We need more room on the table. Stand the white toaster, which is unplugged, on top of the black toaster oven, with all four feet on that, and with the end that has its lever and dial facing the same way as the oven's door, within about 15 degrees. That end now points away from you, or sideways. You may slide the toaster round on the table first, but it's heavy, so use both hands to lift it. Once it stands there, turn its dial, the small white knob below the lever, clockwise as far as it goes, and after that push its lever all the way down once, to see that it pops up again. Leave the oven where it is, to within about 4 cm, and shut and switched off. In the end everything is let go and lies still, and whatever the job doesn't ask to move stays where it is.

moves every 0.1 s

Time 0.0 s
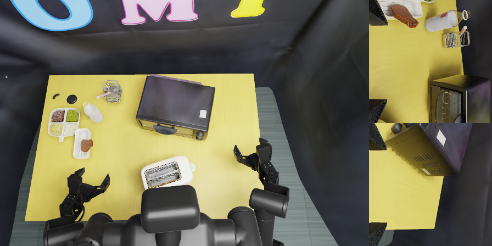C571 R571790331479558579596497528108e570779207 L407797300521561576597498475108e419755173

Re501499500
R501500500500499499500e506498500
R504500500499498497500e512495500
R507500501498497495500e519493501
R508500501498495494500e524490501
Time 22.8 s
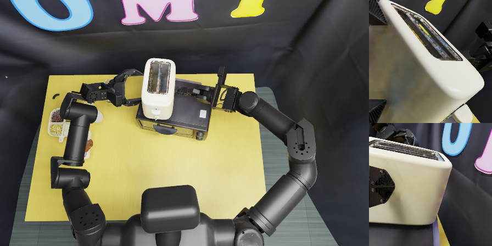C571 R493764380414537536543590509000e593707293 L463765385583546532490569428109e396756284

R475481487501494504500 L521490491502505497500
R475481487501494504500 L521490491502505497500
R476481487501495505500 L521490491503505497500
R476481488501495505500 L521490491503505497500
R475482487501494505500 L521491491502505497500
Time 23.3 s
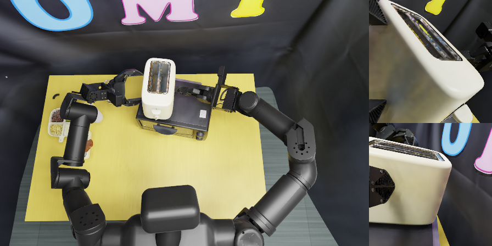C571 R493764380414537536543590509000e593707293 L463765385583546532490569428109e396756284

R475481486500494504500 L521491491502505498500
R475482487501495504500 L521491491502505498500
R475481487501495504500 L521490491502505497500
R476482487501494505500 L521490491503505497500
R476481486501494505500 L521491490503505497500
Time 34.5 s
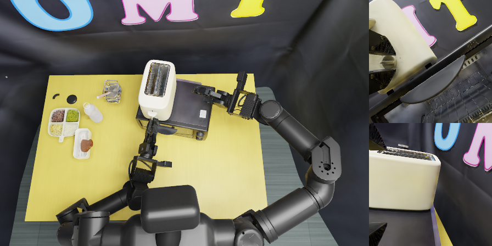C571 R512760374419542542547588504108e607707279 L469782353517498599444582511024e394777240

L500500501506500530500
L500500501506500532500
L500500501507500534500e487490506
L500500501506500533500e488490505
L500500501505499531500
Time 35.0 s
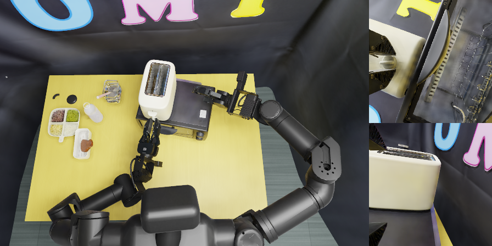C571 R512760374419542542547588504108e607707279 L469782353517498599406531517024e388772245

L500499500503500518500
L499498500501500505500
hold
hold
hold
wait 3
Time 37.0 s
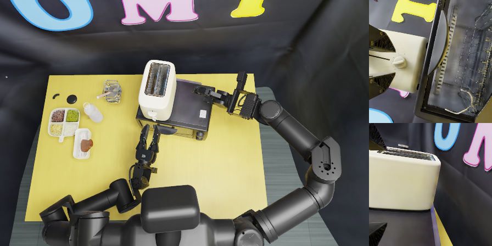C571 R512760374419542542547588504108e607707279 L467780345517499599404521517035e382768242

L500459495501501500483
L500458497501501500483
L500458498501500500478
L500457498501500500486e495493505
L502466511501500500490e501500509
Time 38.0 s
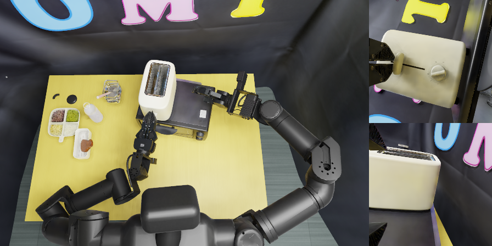C571 R512760374419542542547588504108e607707279 L468760352517497599404521517006e381766248

L501521499
L501524499
L501519499
L501516499
L501513499
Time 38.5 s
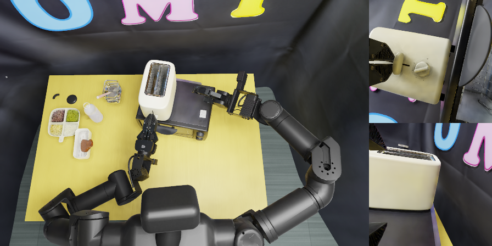C571 R512760374419542542547588504108e607707279 L468767352517497599404521517006e383768247

L501512498
L501511498
L501511499
L501510499
L501510498
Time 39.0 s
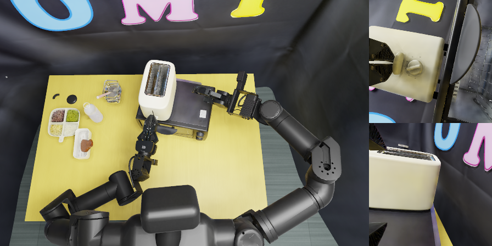C571 R512760374419542542547588504108e607707279 L468771352517497599404521517006e383768246

L501509498
L501508498
L501506499
L501506499
L501506498
L501506499
L501506499
L501506499
L501506498
L501487498
L501468498
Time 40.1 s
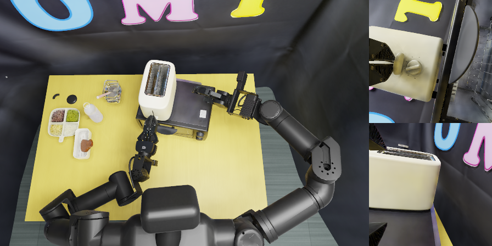C571 R512760374419542542547588504108e607707279 L468769352517499599404521517006e383768246

L498458489500501500500
L496460479
L496480476500500500540
L498493480500500500540
L498499485500501500540
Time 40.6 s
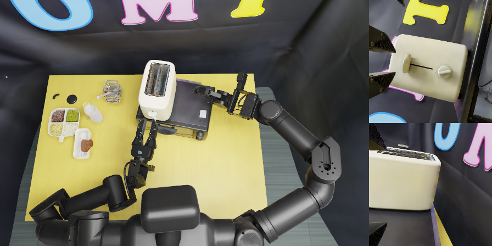C571 R512760374419542542547588504108e607707279 L467758343517499599404520517039e377762245

L499499487500501499540
L499498489500500500540
L499499491500500500540
L499498493500500500538
L499499494500500499526
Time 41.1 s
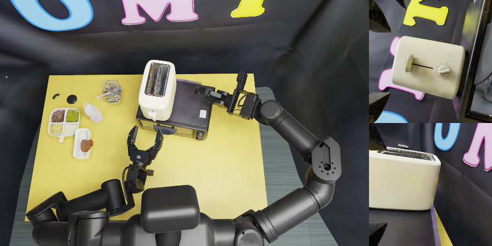C571 R512760374419542542547588504108e607707279 L466758339517499599404521517098e375760243

L500498494500500499514
L500499494500500500505
L500498494
L500499496
L500499498
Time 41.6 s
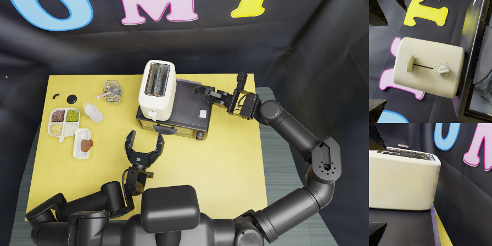C571 R512760374419542542547588504108e607707279 L466758337517500599404521517108e375760242

L500498499
L500498499
L500498499
L500498500
hold
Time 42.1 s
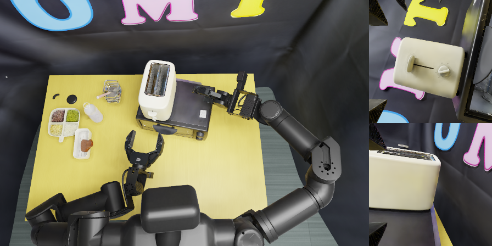C571 R512760374419542542547588504108e607707279 L466758337517500599404521517108e375760242

hold
hold
hold
hold
hold
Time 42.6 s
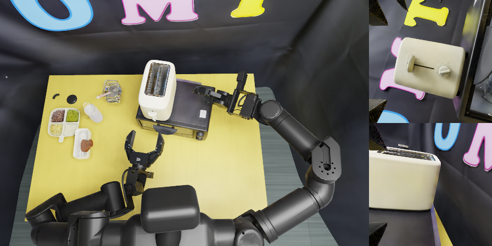C571 R512760374419542542547588504108e607707279 L466758337517499599404521517108e375760242

hold
hold
hold
hold
hold
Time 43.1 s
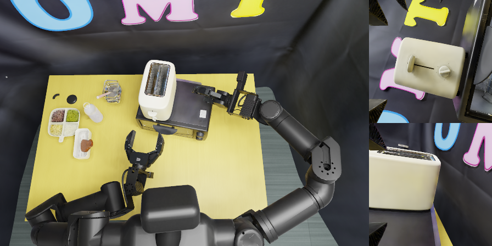C571 R512760374419542542547588504108e607707279 L466758337517499599404521517108e375760242

done
